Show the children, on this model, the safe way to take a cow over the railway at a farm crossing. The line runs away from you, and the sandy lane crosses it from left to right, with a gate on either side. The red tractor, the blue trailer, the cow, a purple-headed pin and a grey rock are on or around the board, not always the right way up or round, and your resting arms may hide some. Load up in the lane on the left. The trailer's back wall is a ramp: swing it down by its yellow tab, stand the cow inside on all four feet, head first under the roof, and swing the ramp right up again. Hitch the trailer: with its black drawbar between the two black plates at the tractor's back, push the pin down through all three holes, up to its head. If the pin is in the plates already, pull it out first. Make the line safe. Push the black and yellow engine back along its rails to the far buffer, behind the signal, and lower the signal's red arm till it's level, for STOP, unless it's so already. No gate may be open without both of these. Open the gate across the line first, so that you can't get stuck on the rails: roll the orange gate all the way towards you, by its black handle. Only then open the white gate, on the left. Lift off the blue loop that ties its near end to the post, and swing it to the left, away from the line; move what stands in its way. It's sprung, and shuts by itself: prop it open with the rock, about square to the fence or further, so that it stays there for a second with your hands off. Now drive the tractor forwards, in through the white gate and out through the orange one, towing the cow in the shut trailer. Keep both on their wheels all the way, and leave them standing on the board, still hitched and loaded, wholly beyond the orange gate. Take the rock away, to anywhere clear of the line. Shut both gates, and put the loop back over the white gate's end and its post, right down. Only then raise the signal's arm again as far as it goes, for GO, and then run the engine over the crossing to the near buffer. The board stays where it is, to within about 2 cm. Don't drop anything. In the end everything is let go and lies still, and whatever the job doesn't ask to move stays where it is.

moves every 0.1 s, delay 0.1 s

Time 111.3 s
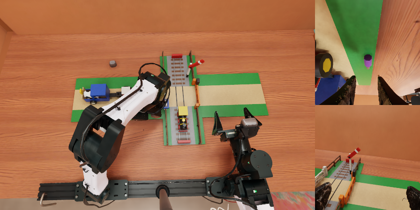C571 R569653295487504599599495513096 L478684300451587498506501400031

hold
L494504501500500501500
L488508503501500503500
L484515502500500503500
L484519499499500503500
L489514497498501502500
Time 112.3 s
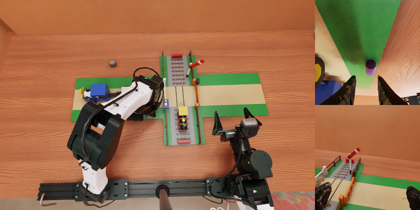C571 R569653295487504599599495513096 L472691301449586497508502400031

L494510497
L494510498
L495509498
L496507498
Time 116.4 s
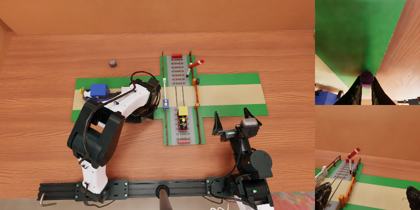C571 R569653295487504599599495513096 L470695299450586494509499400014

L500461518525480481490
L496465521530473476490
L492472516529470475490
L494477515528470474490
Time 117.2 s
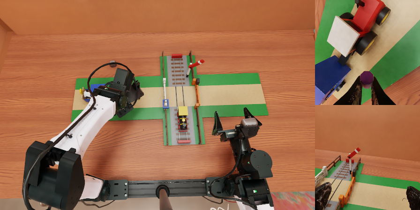C571 R569653295487504599599495513096 L466681312486593534562535429014

L497476516526476468490
L496476516526478467490
L496475515526479467490
L496477515526482466490
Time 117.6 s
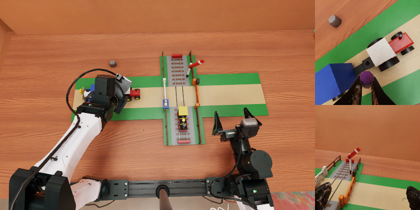C571 R569653295487504599599495513096 L464675319501579562587530460014

L496478515526484466490
L497499509519489472490
L498517504511493478490
L500521500503497486490
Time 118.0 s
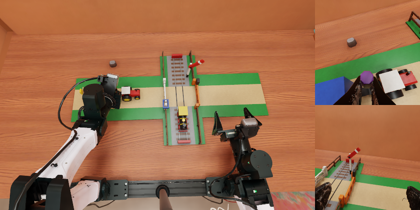C571 R569653295487504599599495513096 L462670326510553584598511482014

L500516497498498492490
L501500500500499496490
L500493503502499497490
L500493502
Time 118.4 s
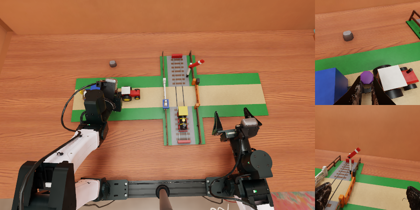C571 R569653295487504599599495513096 L462676325512553584599503484014

L500493502
L500493502
L500493502
L500493502
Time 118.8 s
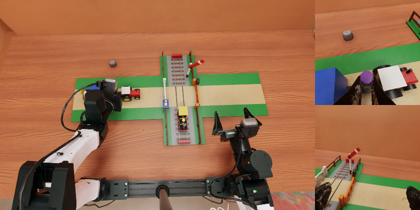C571 R569653295487504599599495513096 L462676325512553584599502484014

L500493502
L499493502
L499493502
L499494502
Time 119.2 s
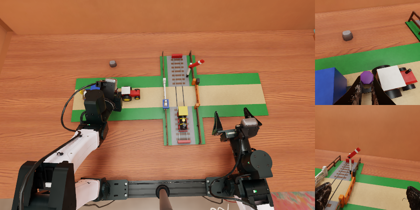C571 R569653295487504599599495513096 L462676325513553584599501484014

L499494502
L499494502
L499494502
L499494502
L499494502
L499495502
L500497502
L500497502
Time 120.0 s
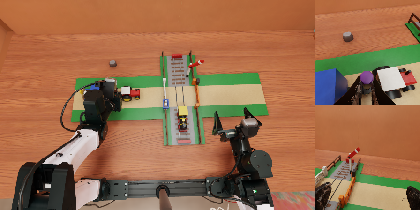C571 R569653295487504599599495513096 L462675325513552584599501484014

L500497502
L500498501
L500498501
L500498501
L500502502
L500506502
L500510501
L500518498497500499490
L500523496496500499490
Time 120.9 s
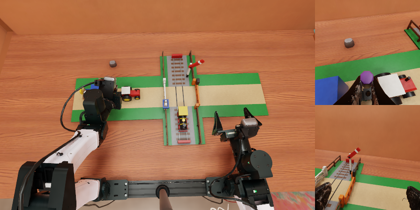C571 R569653295487504599599495513096 L462673327513548587599502484014

L500525495495500499490
L500525495495500499490
L500523496495500499490
L500520495495500499490
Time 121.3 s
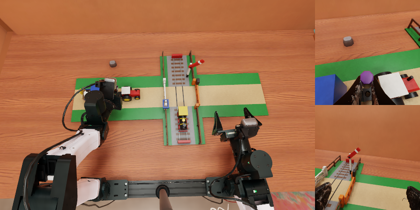C571 R569653295487504599599495513096 L462676327513547587599501484014

L500517495495500500490
L500515495496500500490
L500514496496500500490
L500515495495500500490
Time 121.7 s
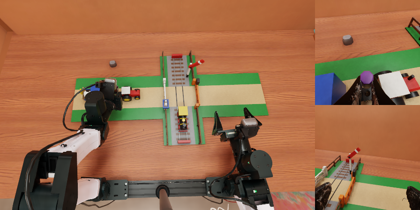C571 R569653295487504599599495513096 L462677327514547587599500485014

L500515495495500500490
L500515495495500500490
L500515495495500500490
L500515495495500500490
L500515495495500500490
L500515495495500500490
L500513495496500500490
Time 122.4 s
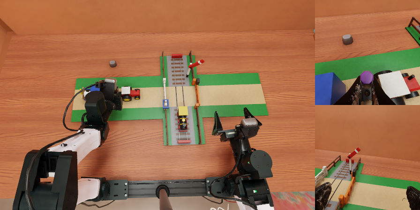C571 R569653295487504599599495513096 L462677327514548587599500485014

L500509496
L500505498
L500503499
L500503499
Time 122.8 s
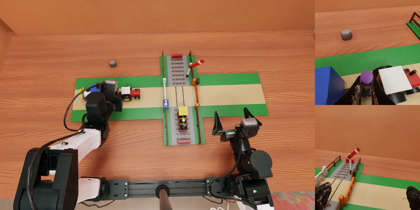C571 R569653295487504599599495513096 L462680326514550586599499485014

L500502499
L500502499
hold
hold
L500502500
L500502499
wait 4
L500503500
L500505500498500501490
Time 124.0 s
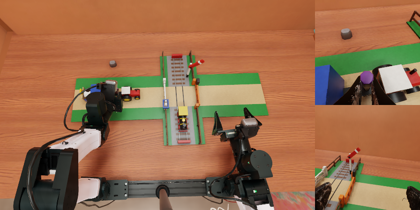C571 R569653295487504599599495513096 L462680326514550585599499485014

L500514494497500501490
L499517491497500501490
L499515491
L499514494
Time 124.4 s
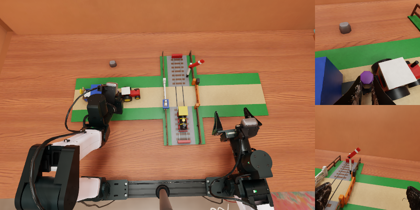C571 R569653295487504599599495513096 L462684324514553584599499485014

L499511499
L499510501502500501490
L499512500
L499510499
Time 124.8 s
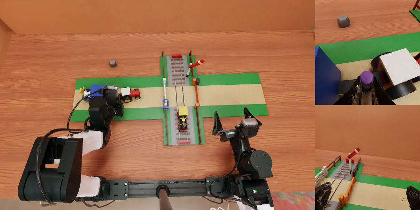C571 R569653295487504599599495513096 L462688323514552584599499485014

L499508498
L499507497
L499502502500500500490
L500497507501500500490
L500497507
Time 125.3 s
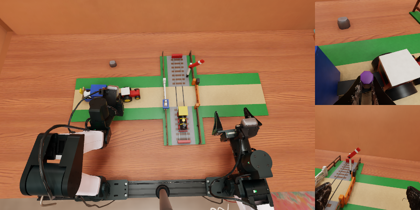C571 R569653295487504599599495513096 L462688324514551585599499484014

L500497507
L500497507
L500497507
L500497507
L500497507
L500497506
L500497504
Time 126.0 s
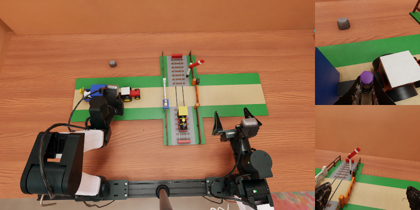C571 R569653295487504599599495513096 L462688325514551585599499484014

L500497503
L500497502
L500497502
L500497502
L500497502
L500497502
L500497502
L500497502
L500498502
L500498502
L500498501
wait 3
R512500501495504499500 L500499500501500500514
R523501503489507497500 L500500500500500500509
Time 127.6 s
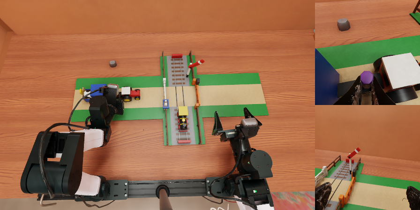C571 R570653295487505599599495513096 L462688325514551585599499484015

R536497504483511497500 L501494488500502500506
R540490505481511497500 L502488476500504501500
R544489506479512499500 L507478466501505499500
R546490507478511502500 L512474461501506498500
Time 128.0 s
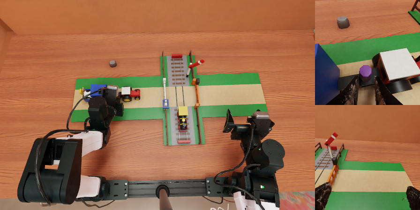C571 R584656296505528596600495496096 L462686322515553584599498484023

R549491508478512506500 L529473465498506497500
R551490509478512508500 L544473471495506497500
R532489508488507505500 L555479471493506497500
R514488506497501501500 L554479474493504498500
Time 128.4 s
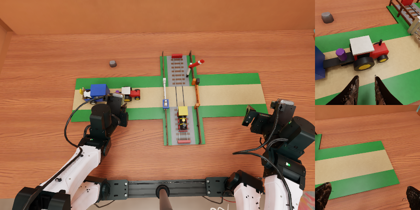C571 R602656298518557581598500479096 L474680309524560577596495474023

R501491502 L554479474494502499504
R500490502 L554481474494501499500
R500490502 L554483474495501501500
R500490502 L553484475495500502500
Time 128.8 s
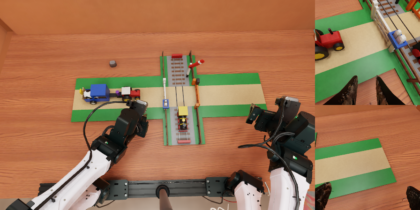C571 R603656298517559579598500478096 L495677297531570564593492463026

R501490502 L554486475496500504500
R501490502 L554486475497500504500
R501490502 L556485476500501504505
R500491502 L557486476502501503505
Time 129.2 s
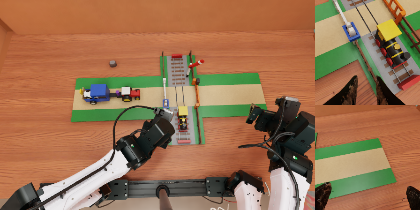C571 R603656298517559579598500478096 L515674285532577555589495455027

R501491502 L545500492503500502500
R501493502 L532513508503498501500
R500494502 L514514513503497501500
R500494502 L505506508503497501500
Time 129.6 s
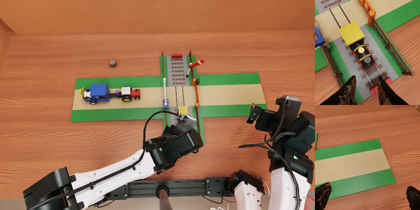C571 R603655298517558579598500479096 L531676282531579553588498452031

R500494502 L502496506503498499500
R500494502 L502494505503498499500
R500494502 L502494505503498499500
R500494502 L502495505503498499500
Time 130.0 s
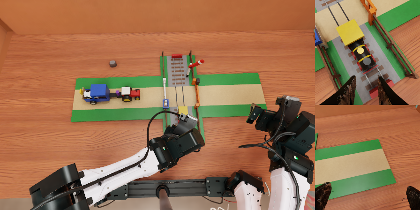C571 R603655298517558579598500479096 L531677282530579554588499452031

R500494502 L501496504503498499500
R500496501 L501496504503498499500
L501496504503499499500
L501497504503499499500
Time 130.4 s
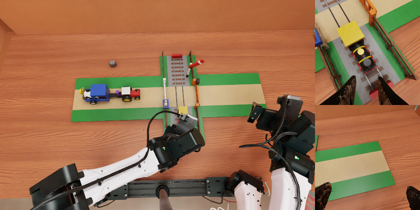C571 R603654299517557580598500479096 L531677282530579554588499453031

L501497504
L501497503
L500497503
L500497503
L500498503
L500497503
L500498503
L500498503
L500497503
L500498503
L500497503
L500497503
L500498503
L500498503
L500497503
L499501511503497500500
L498505520504495500500
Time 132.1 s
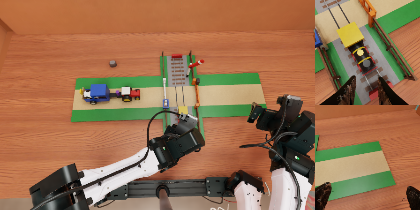C571 R603654299517557580598500479096 L532676283530578554588498453031

L502510522503496500500
L505513519502499500500
L507511514
L507509512
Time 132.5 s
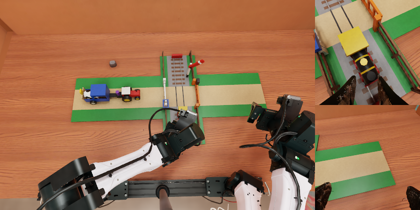C571 R603654299517557580598500479096 L532680288529577557590498456031

L506507509
L505505509
L504502506
L503500505
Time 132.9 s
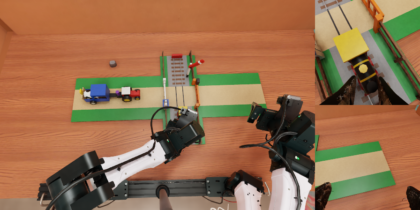C571 R603654299517557580598500479096 L533683290529577557590499456031

L504498504
L503498504
L503498504
L503499503
L503499503501500499476
L503499503501500499476
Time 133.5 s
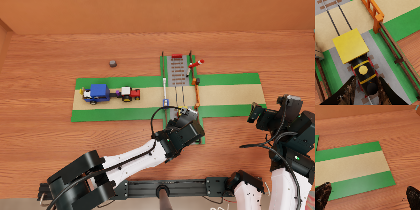C571 R603654299517557580598500479096 L534683290530577556589498455025

L500499504501500500489
L497499505502499501495
L497499505502499501495
L497499505502499501495
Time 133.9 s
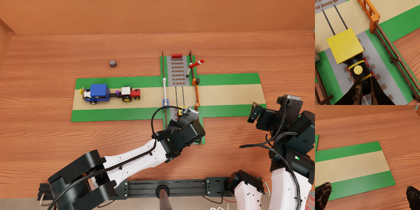C571 R603654299517557580598500479096 L535683290531577555589497454013

L497499505
L497499505
L496499516
L496498527
L495498539
L495498544
L495498535
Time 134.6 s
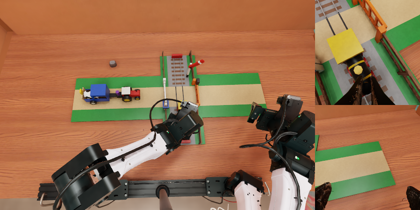C571 R603654299517557580598500479096 L535683298531577555589497454013

L494499535
L493500538501499502490
L493500534
L493500536
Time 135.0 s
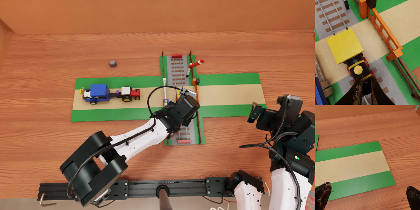C571 R603654299517557580598500479096 L534683310531577555589497454013

L492499539
L493499535
L492500536
L492499540
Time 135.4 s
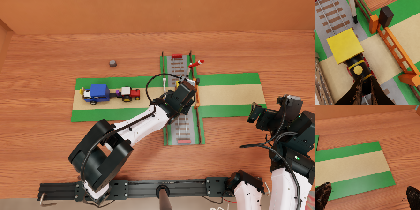C571 R603654299517557580598500479096 L533683321531577555589497454013

L492499536
L492499537
L491499540
L492499536
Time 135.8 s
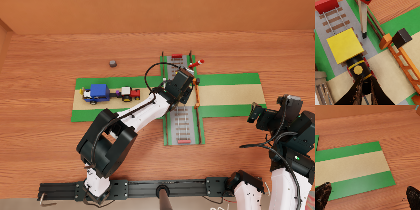C571 R603654299517557580598500479096 L533683333531577555589497454013

L491499536
L491499540
L491499536
L491499534
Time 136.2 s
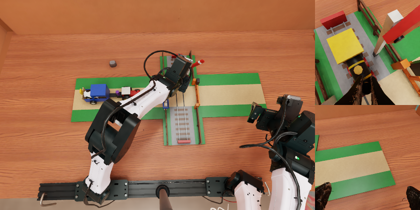C571 R603654299517557580598500479096 L532683345531577555589497454013

L491499532
L491499532
L491499525
L491500521
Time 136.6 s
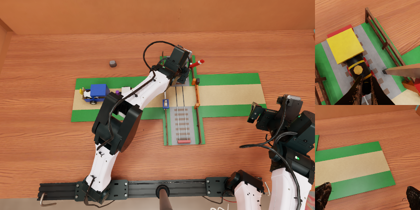C571 R603654299517557580598500479096 L532684353531577555589497454013

L491500519
L491500518
L491500515
L491500511
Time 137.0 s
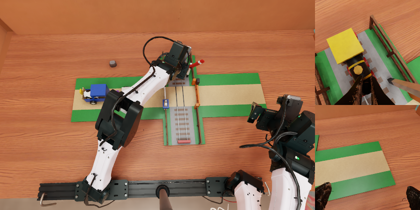C571 R603654299517557580598500479096 L532684358531577555589497454013

L491500508
L494500505
L497500504501500502490
L499500502
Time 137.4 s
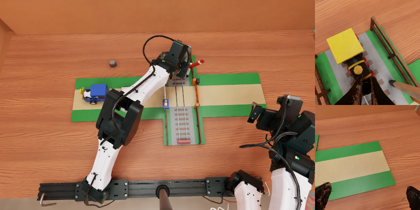C571 R603654299517557580598500479096 L532684359531577555589497454013

L502500501
hold
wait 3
R489501509502500504493 L500500501502500502520
R477502518505500507493 L499500502502500501520
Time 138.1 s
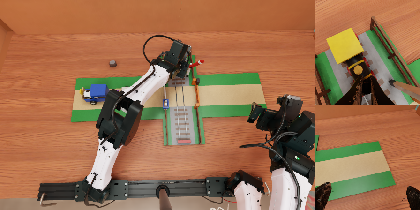C571 R603654299517557580598500480095 L531684359531578555589497454015

R464504528508501512486 L494491494503500502515
R457512531507503518489 L492482486503500502500
R453522531505504523484 L479474477502497500500
R453527531503505525489 L470461474502494497500
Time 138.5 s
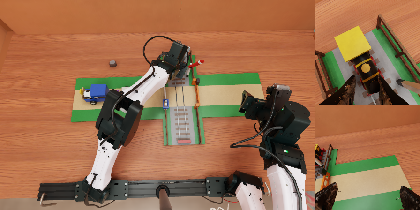C571 R590649310506547588599511488076 L529684358526578557589503455032

R453527531502505527484 L453459469503489495500
R453525531503505528488 L442464466504486493500
R452525530502504529483 L438475460503485493500
R452527529500502529488 L439484457502485494500
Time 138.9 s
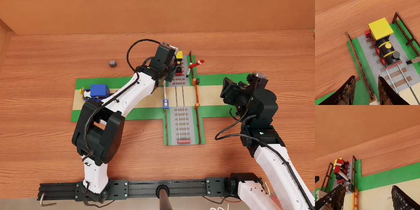C571 R572651324493538592593536492054 L512674350520575563594504465032

R454526529498501528486 L441488456502485494500
R456521531498500527491 L442487456503485493500
R466513534499501521495 L442487456503485493500
R475509535500501515500 L444487457503486493500
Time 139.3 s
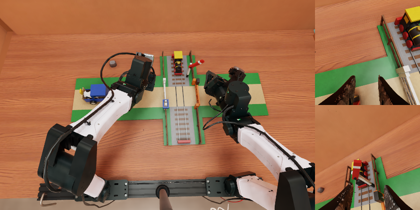C571 R557659336482535592581558494037 L491670338510572569598504482032

R485507521500501509500 L445490457503486494500
R490504509500501505500 L446493457503487494500
R493501501500500503500 L447494457503488495500
R494499500 L448494458503488496500
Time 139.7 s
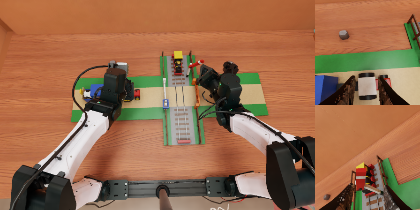C571 R553661342480534592576565493037 L470664327499568573600502499032

R494499500 L450495458502490496500
R494500500 L452498458502491496500
R494500500 L453499459502492496500
R494500500 L455500460502493496500
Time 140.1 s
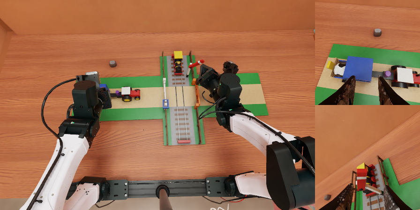C571 R553661343480534592576565493037 L450659317486564575599502516032

R494500500 L456499462503493496500
R494500500 L457500463503494496500
R496500500 L458502464502495497500
L460503465502496497500
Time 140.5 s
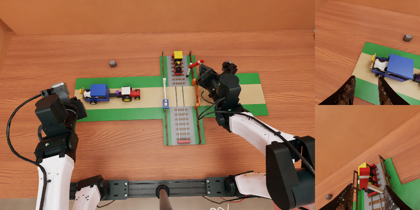C571 R551661342479534592575566493037 L425654303469560574593502537032

L461503466503496498500
L462502468503497498500
L484505481503502497500
L505507496502507496500
